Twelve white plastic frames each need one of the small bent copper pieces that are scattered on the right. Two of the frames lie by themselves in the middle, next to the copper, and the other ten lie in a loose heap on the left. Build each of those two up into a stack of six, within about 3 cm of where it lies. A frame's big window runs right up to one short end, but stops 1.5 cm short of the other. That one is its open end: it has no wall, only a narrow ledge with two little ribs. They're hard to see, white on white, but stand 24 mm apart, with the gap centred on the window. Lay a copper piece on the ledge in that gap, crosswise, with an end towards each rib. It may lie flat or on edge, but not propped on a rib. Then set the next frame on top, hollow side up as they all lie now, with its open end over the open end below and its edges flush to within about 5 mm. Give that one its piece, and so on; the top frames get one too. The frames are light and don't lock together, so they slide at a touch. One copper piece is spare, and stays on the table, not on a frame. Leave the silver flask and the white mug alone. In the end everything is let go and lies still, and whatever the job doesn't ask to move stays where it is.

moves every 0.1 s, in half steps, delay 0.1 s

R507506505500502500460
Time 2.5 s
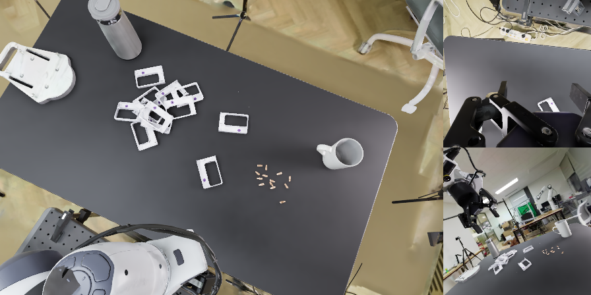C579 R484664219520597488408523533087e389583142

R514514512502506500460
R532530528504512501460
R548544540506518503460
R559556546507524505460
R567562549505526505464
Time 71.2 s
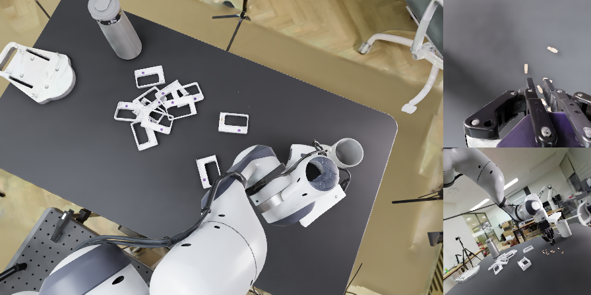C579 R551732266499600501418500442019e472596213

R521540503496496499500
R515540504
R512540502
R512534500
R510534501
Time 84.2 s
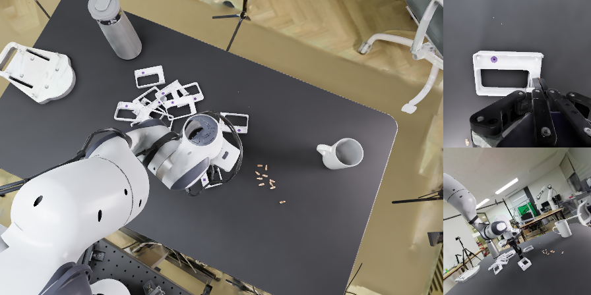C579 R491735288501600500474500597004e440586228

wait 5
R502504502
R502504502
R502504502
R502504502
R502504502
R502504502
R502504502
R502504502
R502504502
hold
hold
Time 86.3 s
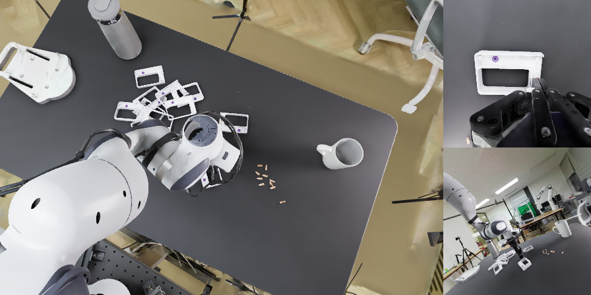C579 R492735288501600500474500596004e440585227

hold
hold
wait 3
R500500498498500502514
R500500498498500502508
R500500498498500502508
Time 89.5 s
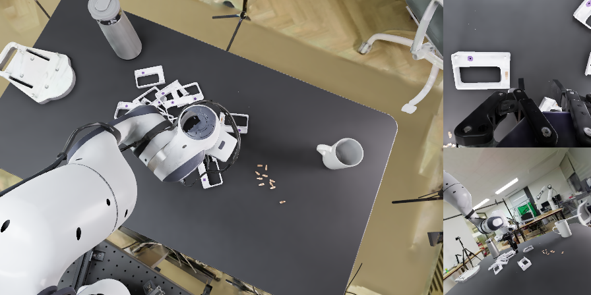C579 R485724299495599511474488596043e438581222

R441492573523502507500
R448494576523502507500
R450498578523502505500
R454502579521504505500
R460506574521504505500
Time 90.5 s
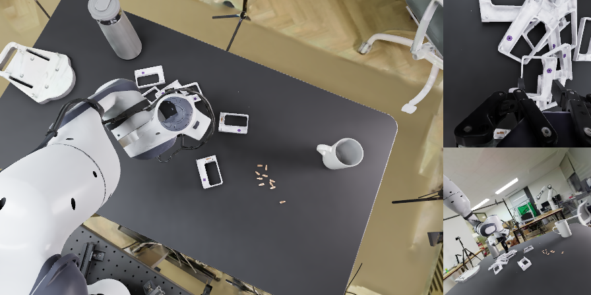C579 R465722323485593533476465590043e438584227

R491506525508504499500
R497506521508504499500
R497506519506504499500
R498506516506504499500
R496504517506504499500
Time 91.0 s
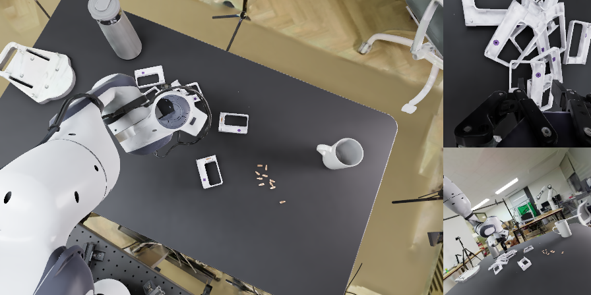C579 R463722327484592536477461589043e439585228

R496504517506504497500
R500506512506502497500
R503506506
R506506503
R508506501
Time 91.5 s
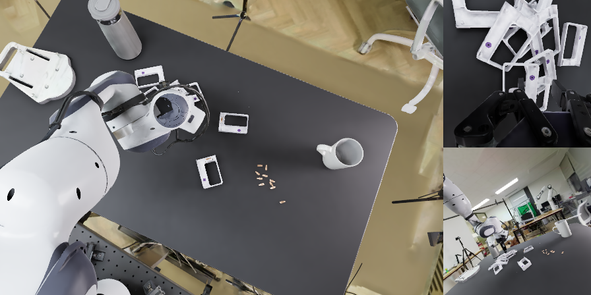C579 R461722329483591537477460588043e439586228

R508506501
R506506501
R504506499
R502504500
hold
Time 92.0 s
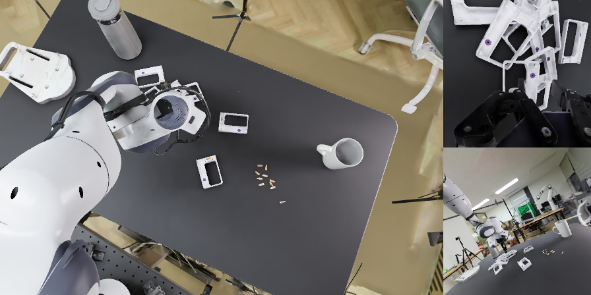C579 R462722330484591538478459588043e440586229

hold
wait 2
R497514505
R493526509
R493528511
R494532515
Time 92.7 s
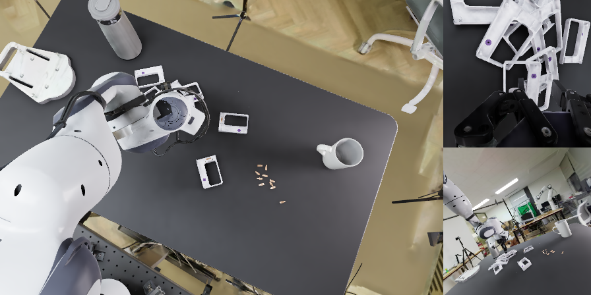C579 R462724330485591538478459588043e440587230

R497532519498500502500
R498524518
R498522518
R498520516
R498518514
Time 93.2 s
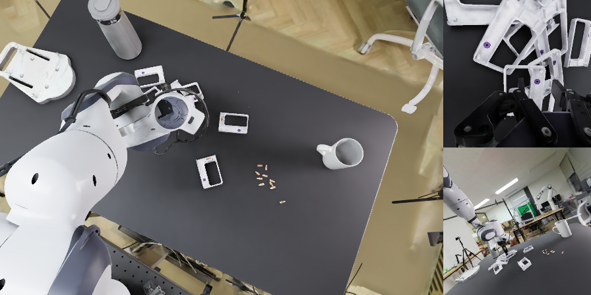C579 R461729331484591538478459589043e442591233

R498516514
R498514512
R498512512
R500512512
R500510512
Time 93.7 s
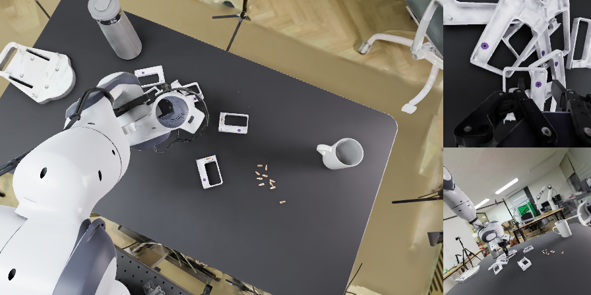C579 R461731332484591538478460589043e443592235

R499510510
R499508510
R499506508
R499504508
R499502508
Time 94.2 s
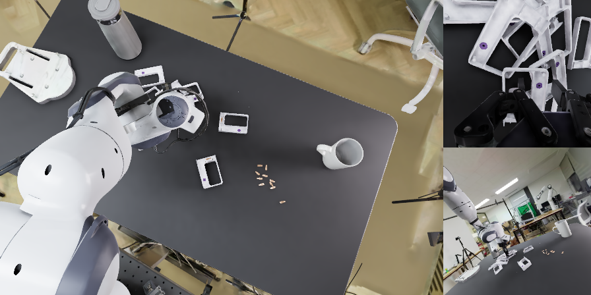C579 R461733333484591538478460589043e443593235

R499502506
R499500506
R499502506
hold
hold
hold
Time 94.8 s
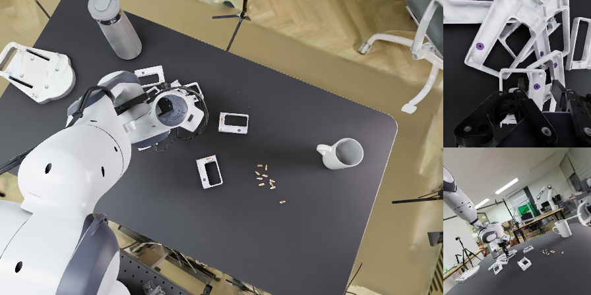C579 R460733334484591538478459589043e443594236

R504500497
R504500497
R504498497
hold
hold
hold
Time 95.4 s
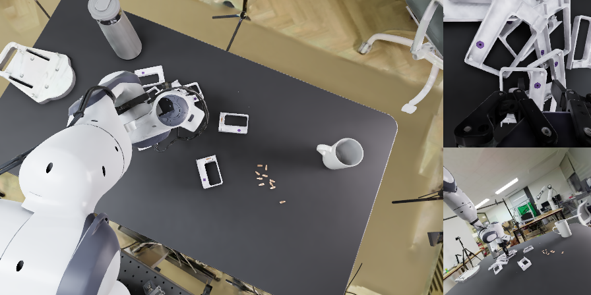C579 R461733334484591538478459589043e443594236

R498498498500500500460
R498498498500500500460
R500498498500500500460
R500498498500500500469
R500498498500500500478
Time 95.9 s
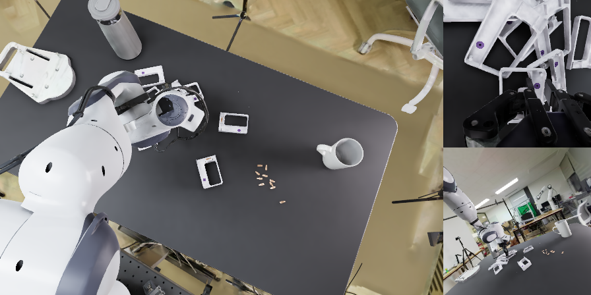C579 R460733334484591538478459589021e443594236

R500498498500500500479
R500498498500500500479
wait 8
R499490496
R501482496
R501468492500494498490
R502458488499488494490
R503452481498474488490
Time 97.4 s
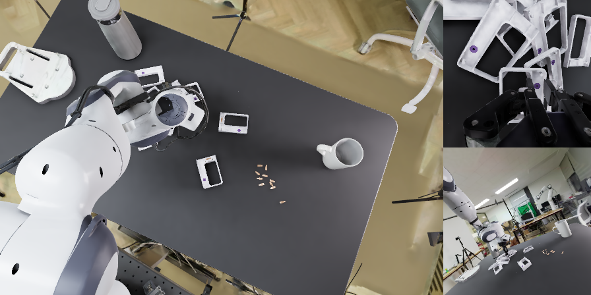C579 R461730334485591539477459588021e442592235

R505452477498460484490
R512460472497452480490
R522468469497448480490
R530480468495448480490
R534486469495446480490
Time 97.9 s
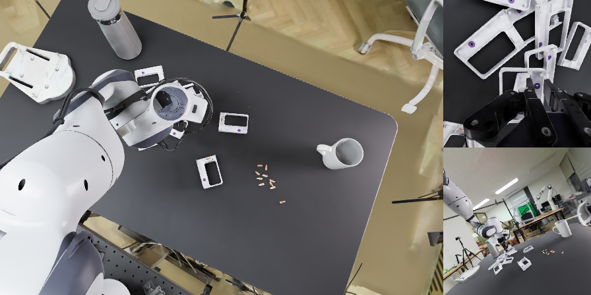C579 R465722332487592536451462579021e440588231

R538492471495446480490
R541496472495444480490
R541498474495444480490
R541500478496444482490
R544500480496444482490
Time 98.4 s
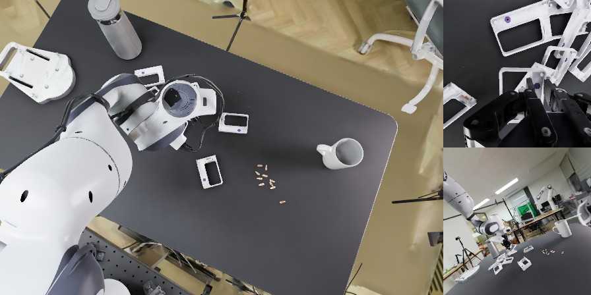C579 R472721328489595531424472559021e442587228

R544500484496444484490
R546500486496444484490
R546502486496444484490
R547502488496444484490
R547506488494444485490
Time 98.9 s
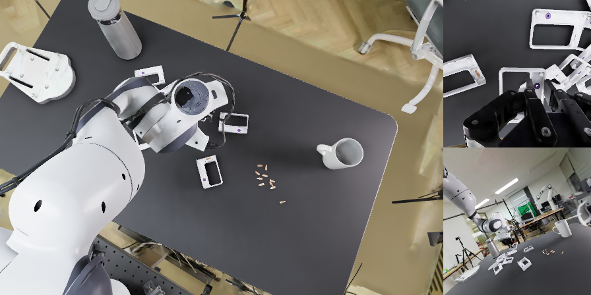C579 R480721324491596526407482531021e445587227

R547506490494444485490
R549508489494444487490
R549510491494442487490
R551512491494442487490
R552514493494442489490
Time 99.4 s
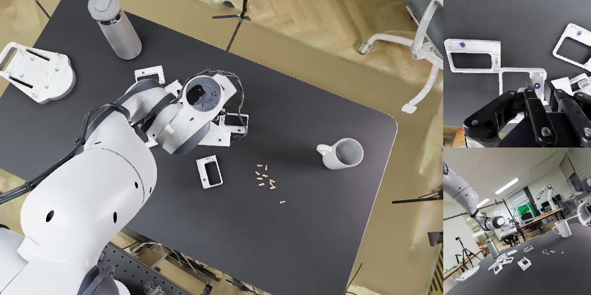C579 R488720321493597521400493499021e448587226

R550514495494444489490
R548514495494444489490
R548514497495442491490
R546514498493442491490
R548512497493442491490
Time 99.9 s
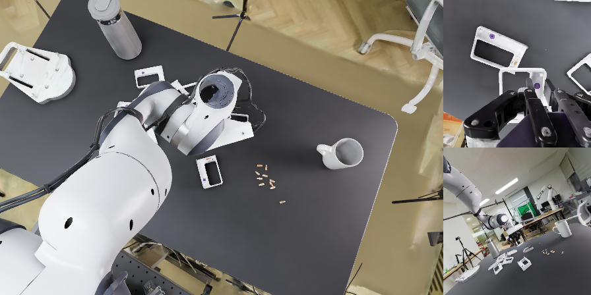C579 R497720318495598516406501466021e451588225

R550512497493442491490
R548514497493442493490
R548516497493442493490
R550518497493442493490
R550520497493444495490
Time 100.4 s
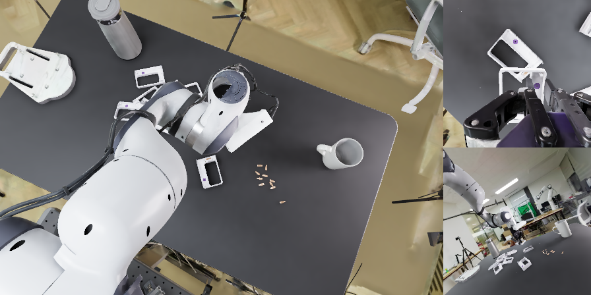C579 R504720316496599512421504439021e454590225

R548524497493444495490
R546528500493442495490
R546534500491442495490
R541540502491442495490
R537544503492444497490
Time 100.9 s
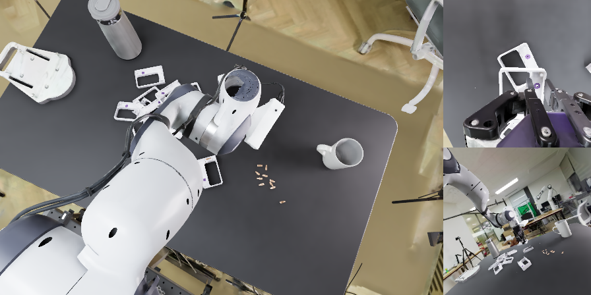C579 R511723313498600507447505415021e459593225

R527538506494458499490
R523536507496464501490
R521534507496466501490
R519532507496466499490
R519528507496472501490
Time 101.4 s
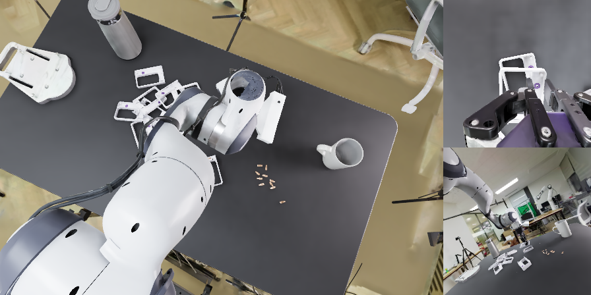C579 R515728312500600503471503404021e462598226

R515528508496474501490
R513528508496474501490
R513530508494474501490
R513528508494476501490
R511524509496482501490
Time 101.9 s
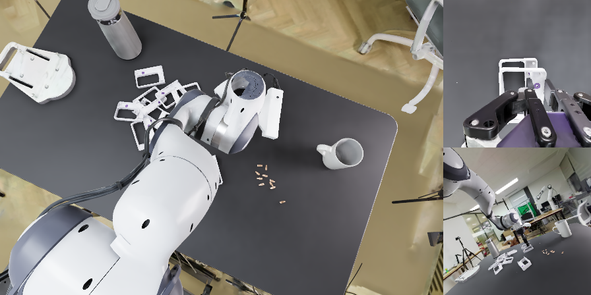C579 R516731312500600501485501401021e464600227

R511518509498488500490
R509514509498494502490
R509510509
R507510509
R507510507
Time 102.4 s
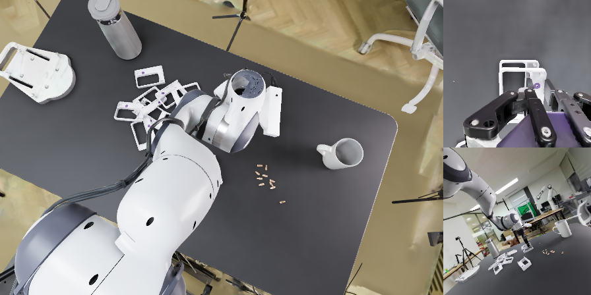C579 R517732312500600500489500401021e465601228

R507512507
R506510503
R505506503
hold
hold
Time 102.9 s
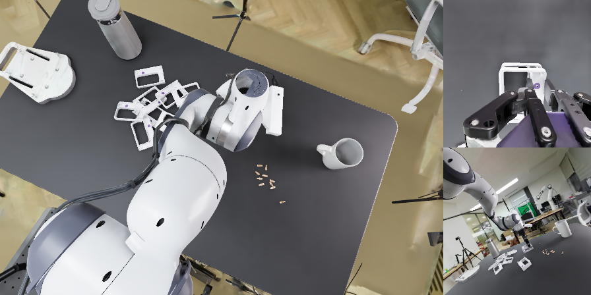C579 R518734313499600500490499401021e467603228

R496496501
R496496499
R497498496
R497498496
R499498496
R499498496
R499498496
R499498496
R499498496
R499498496
R499498496
R499498496
R499498496
R499498496
R499504496
R499510494
R499508496
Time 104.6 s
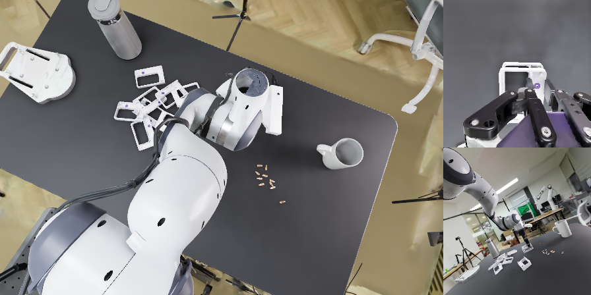C579 R517734313499600499490499401021e467604228

R500510500
R502510502
R503512504
R503514506
R503514508
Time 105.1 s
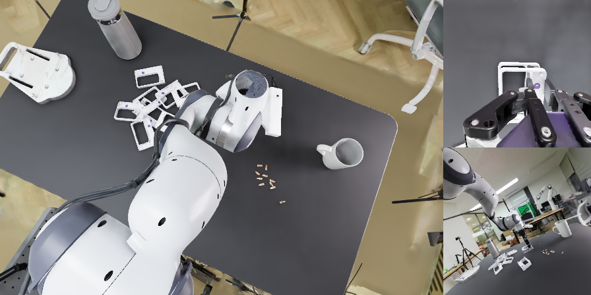C579 R517735312499600498490498401021e467604228

R503516510
R503516510
R503516510
R504516512
R506516513
R506514513
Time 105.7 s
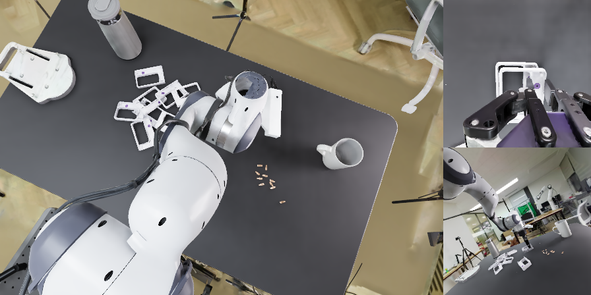C579 R517736311499600498490498401021e467604228

R506514513
R504514514
R504512512
R503506510
R505502507
R505498505
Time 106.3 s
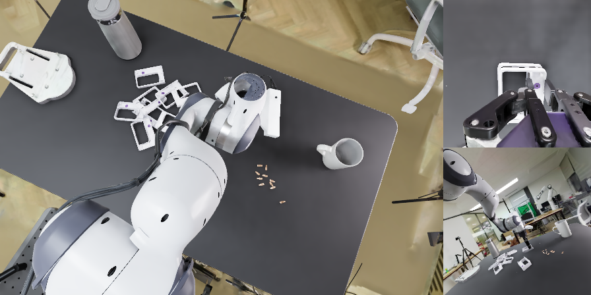C579 R517738312499600499490499400021e467605229

R505498503
hold
hold
hold
hold
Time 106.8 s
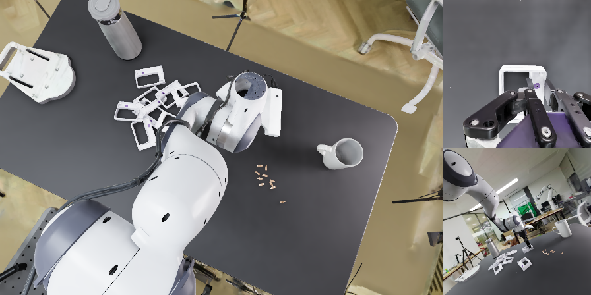C579 R518738313500600500490500401021e468605229

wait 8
R498498498500500500524
R500498498500500500524
R500498498500500500524
R500498498500500500516
R500498498500500500507
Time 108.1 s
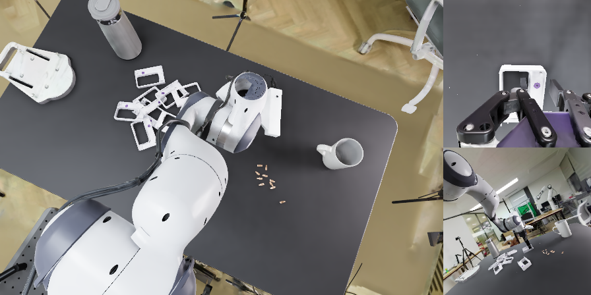C579 R518738313500600500490500401045e468605229

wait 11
R500490498
R500482498
R501466492500506500471
R502452486500510500471
R510456456500520502474
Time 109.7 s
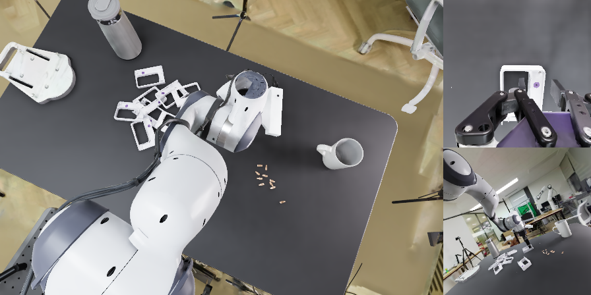C579 R518735313500600500489500401037e467604228

R515466429500528502484
R515478417501532504493
R515488407503534504500
R514492409505536503500
R514496413506536501500
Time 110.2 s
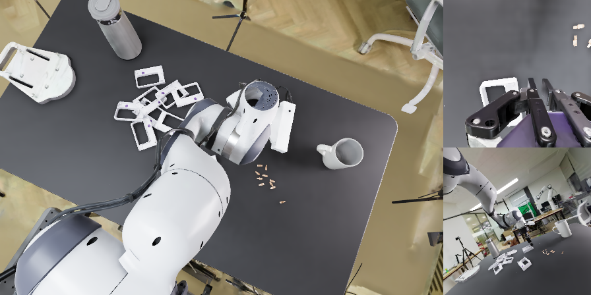C579 R524730299500600497471497404016e466598222

R514498413506538501500
R514500413506538501500
R515502417506536501500
R506500443506526499500
R502512459506524499500
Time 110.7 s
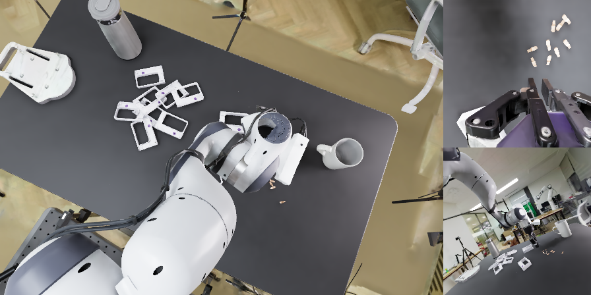C579 R529731282499600497451497413016e466593217

R498520474506522499500
R497528478506520501500
R500528482506518501500
R502524488508514499500
R502526498508512499500
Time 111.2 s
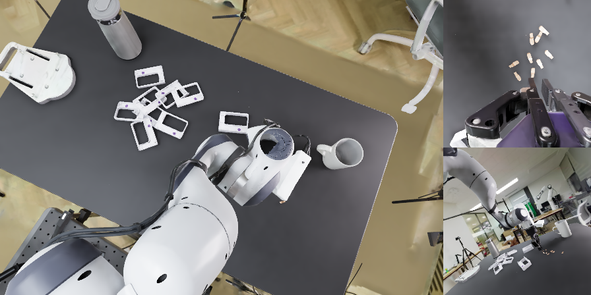C579 R529734276500600497442497418016e466593215

R501526504508508499500
R501530508506506501500
R501530510506506501500
R501532510506506501500
R504530512506504501500
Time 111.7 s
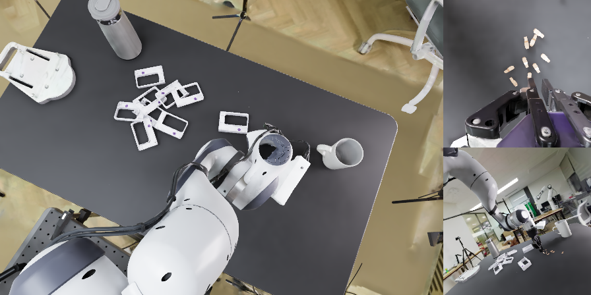C579 R529737275500600497440497420016e467593215

R504526514506504499500
R504520516506502499500
R506516515506502499500
R506514515506502499500
R506514515506502499500
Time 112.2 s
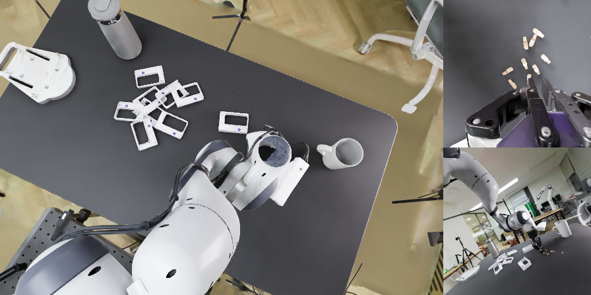C579 R529738275499600497440497420016e468594216

R506514515506502499500
R504512512
R503510510
R503504508
R503500506
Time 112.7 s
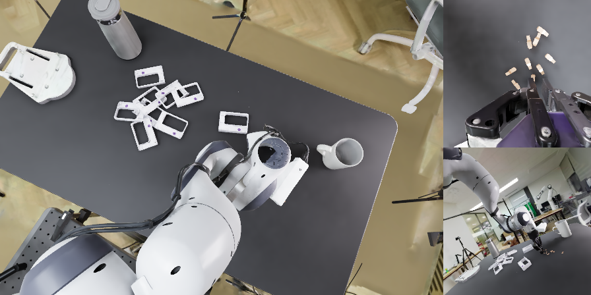C579 R529740276500600500438500421016e468595216

hold
hold
hold
hold
hold
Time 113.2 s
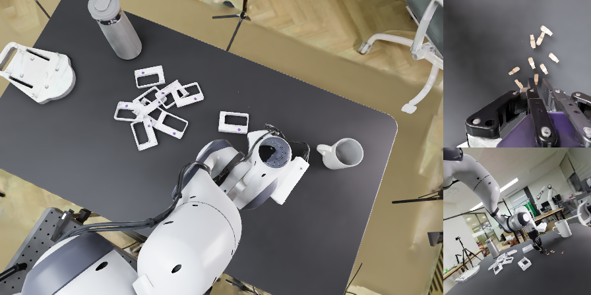C579 R530740277500600500439500421016e469596217

R499500496
hold
hold
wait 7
R498500498500496500500
R496500501500494500500
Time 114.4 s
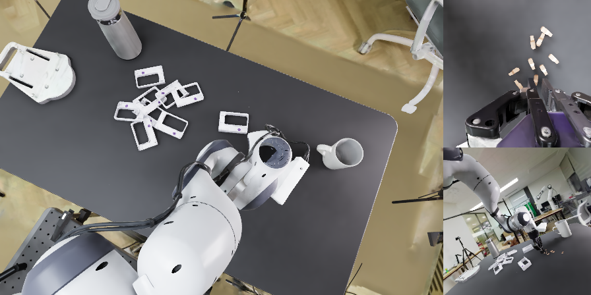C579 R530740277500600500439500421016e469596217

R496502501500494500500
R496502501
R498504500
R498504500
R498504500
